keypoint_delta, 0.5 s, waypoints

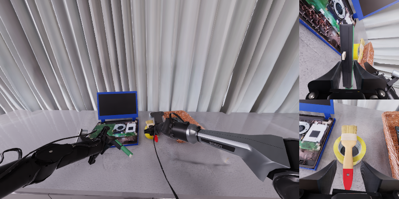R 34 368 418, -20 67 72, 97 3 24, 47. L -186 342 312, 40 52 76, 41 -84 35, 23. Camera 472, 0 37 93, 100 0 0

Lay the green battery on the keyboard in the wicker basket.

R501429465456512440451529472 L545491596544517453565479469
